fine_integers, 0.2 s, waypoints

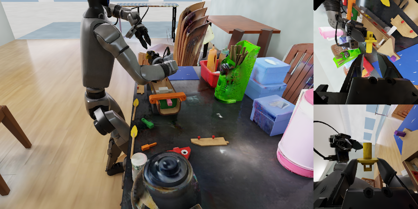R 220 19 196, -8 99 11, 15 12 -98, 44. L 229 64 235, 23 -62 -75, -25 71 -66, 32. Camera -124 -886 519, 33 78 -54, 92 -39 0
21950,1915,19576,-14469,-1720,-615,4371,22931,6357,23500,-4776,27818,-10468,3187

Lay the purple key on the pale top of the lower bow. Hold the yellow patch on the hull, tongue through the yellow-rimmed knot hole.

21949,1916,19581,-14462,-1725,-614,0,23082,6313,23506,-4804,27782,-10468,3186
